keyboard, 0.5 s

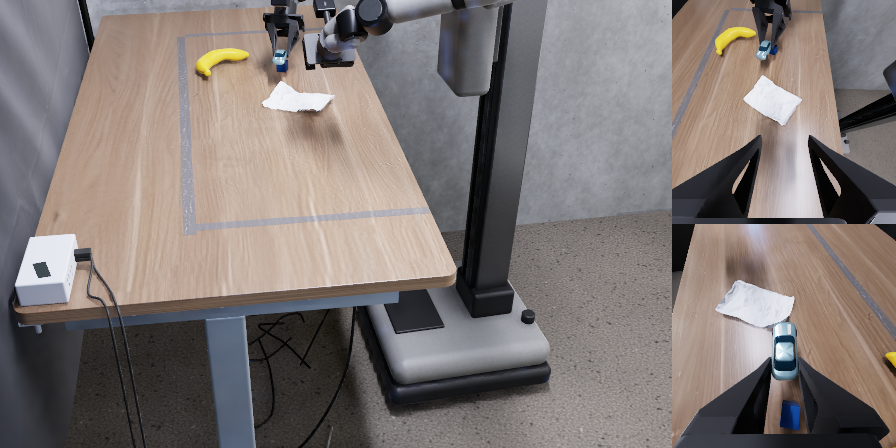R -138 732 1918, -7 65 -76, -100 -1 9, 31. L -26 652 1643, -15 67 72, 98 0 21, 55. Base. Camera 806, 0 55 84, 100 0 0

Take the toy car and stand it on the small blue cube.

R> a8 f6 w15 e2 x31 L> d4 r3 s12 z2
